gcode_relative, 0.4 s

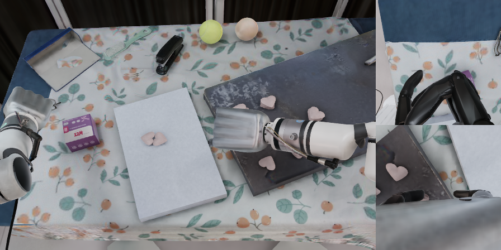R 367 -24 71, 13 -1 -99, 12 99 0, 45, tips -14 92 126, -24 130 141, -27 82 85, -45 82 84, -55 84 61. L 371 417 105, -13 11 -99, 99 -2 -13, 54, tips 32 86 125, 48 131 135, 39 81 78, 58 80 75, 65 81 52. Camera 21 16 740, 50 8 -86, 4 -100 -7

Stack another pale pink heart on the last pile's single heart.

T1 G91 G1 X18.3 Y52.3 Z-3.7 A0.1 B1.5 C1.3 S44.9
T2 G91 G1 X0.0 Y0.0 Z0.0 A0.0 B0.0 C0.0 S55.5
